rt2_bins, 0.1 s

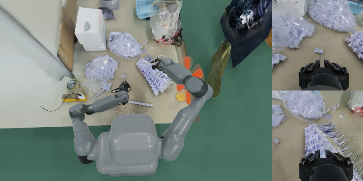R 688 -225 162, 45 20 -87, 40 -91 0, 19. L 602 40 40, 78 1 -63, 19 -96 21, 15. Camera 9 -39 1346, 36 -2 -93, -3 -100 1

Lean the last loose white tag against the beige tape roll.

0 128 128 128 128 128 128 201 132 128 123 128 128 128 208
